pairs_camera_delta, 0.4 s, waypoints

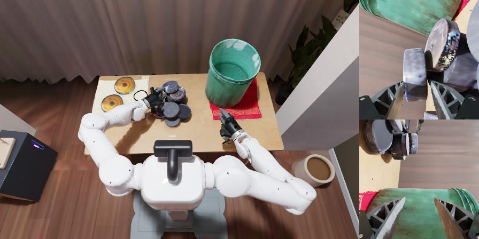R 228 -41 1209, -46 -74 49, -4 -53 -85, 45. L -92 -181 1355, 68 -55 49, 13 74 65, 34. Camera 1238, -2 -47 -88

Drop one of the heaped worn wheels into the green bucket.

R: position x=+0 y=+0 z=+0 rotation rx=+0.1 ry=+0.0 rz=+0.1 grip=+1 | L: position x=+72 y=-70 z=-118 rotation rx=+6.2 ry=+5.2 rz=-3.4 grip=-34
